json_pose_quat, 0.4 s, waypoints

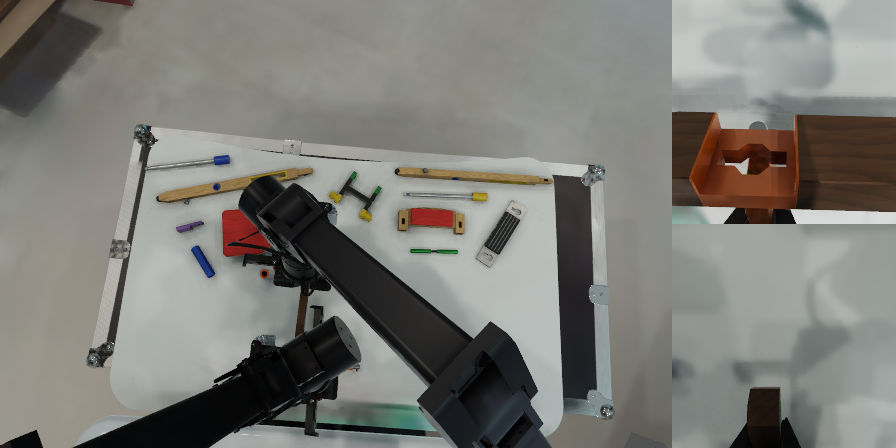R 291 54 46, -19 1 -98, -4 -100 0, 12. L 166 4 29, -1 -30 -96, 100 0 -1, 9. Camera 226 3 759, 22 1 -98, 7 -100 0
{"right": {"position": [0.291, 0.054, 0.046], "rotation": [0.004, -0.995, 0.021, 0.098], "gripper": 0.012}, "left": {"position": [0.166, 0.004, 0.029], "rotation": [0.103, 0.700, 0.699, -0.108], "gripper": 0.009}}

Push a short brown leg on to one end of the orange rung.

{"right": {"position": [0.288, 0.054, 0.021], "rotation": [-0.001, -0.995, 0.000, 0.101], "gripper": 0.000}, "left": {"rotation": [0.103, 0.698, 0.700, -0.110], "gripper": 0.000}}
